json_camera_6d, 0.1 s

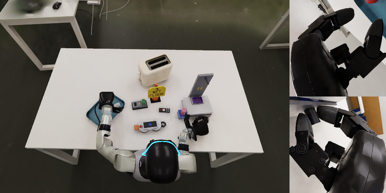R 351 142 1090, 21 -33 92, 85 -41 -34, 17, tips 6 74 129, 4 98 126, -40 45 61. L -235 28 1108, -24 22 94, -18 95 -27, 35, tips -4 -65 131, -4 -105 134, -41 -42 56. Camera 1046, 0 -50 -87
{"right": {"position": [0.351, 0.142, 1.090], "rotation": [-0.485, -0.853, -0.192, 0.848, -0.406, -0.341], "gripper": 0.017, "thumb": [0.006, 0.074, 0.129], "index": [0.004, 0.098, 0.126], "middle": [-0.040, 0.045, 0.061]}, "left": {"position": [-0.235, 0.028, 1.108], "rotation": [0.954, 0.231, 0.189, -0.176, 0.947, -0.269], "gripper": 0.035, "thumb": [-0.004, -0.065, 0.131], "index": [-0.004, -0.105, 0.134], "middle": [-0.041, -0.042, 0.056]}}

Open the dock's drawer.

{"right": {"position": [0.351, 0.142, 1.090], "rotation": [-0.487, -0.852, -0.192, 0.848, -0.408, -0.339], "gripper": 0.000, "thumb": [0.006, 0.074, 0.129], "index": [0.004, 0.098, 0.126], "middle": [-0.040, 0.045, 0.061]}, "left": {"position": [-0.235, 0.028, 1.108], "rotation": [0.954, 0.233, 0.188, -0.179, 0.946, -0.269], "gripper": 0.040, "thumb": [-0.004, -0.065, 0.131], "index": [-0.004, -0.105, 0.134], "middle": [-0.041, -0.042, 0.056]}}
